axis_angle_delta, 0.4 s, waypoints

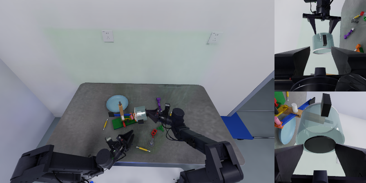R 342 -101 232, 42 90 -6, -20 16 97, 60. L 202 -4 230, 79 -61 7, 1 -11 -99, 44. Camera -75 -39 849, 70 1 -71, 2 -100 0

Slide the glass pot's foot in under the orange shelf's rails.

right position: -1.5 0.3 0.6; rotation: 0.99 0.00 0.14 4.8; gripper: 1.8
left position: 0.0 0.0 0.0; gripper: 4.4
